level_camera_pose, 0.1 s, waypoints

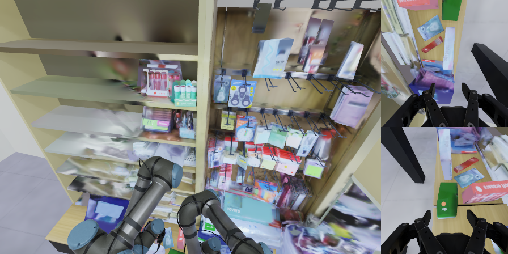R -18 1477 570, -58 81 12, 21 0 98, 87. L -309 1275 606, -42 88 23, -18 17 -97, 70. Camera 1586, 0 56 83, 100 0 0
R495869392442581512521500598087 L423819402458588523482517403070

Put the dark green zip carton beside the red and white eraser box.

R501856392442581513522500598088 L423819402458588523483517403070
